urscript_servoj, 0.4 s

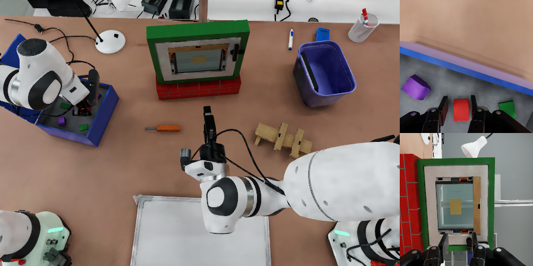R joints 72 24 7 -129 -106 96 63, 354 -21 233, 99 11 0, 0 0 100, 38. L joints -16 6 3 -148 3 155 69, 438 429 81, 0 0 -100, -100 -9 0, 36. Camera 0 2 927, 38 0 -93, 1 -100 1
servoj([1.2526, 0.4135, 0.1305, -2.2581, -1.8580, 1.6712, 1.1042]) # right
rq_move(147) # right
servoj([-0.2864, 0.1041, 0.0567, -2.5791, 0.0517, 2.7063, 1.2102]) # left
rq_move(152) # left

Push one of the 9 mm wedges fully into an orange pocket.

rq_move(145) # right
servoj([-0.2830, 0.0950, 0.0538, -2.5869, 0.0505, 2.7012, 1.2085]) # left
rq_move(153) # left
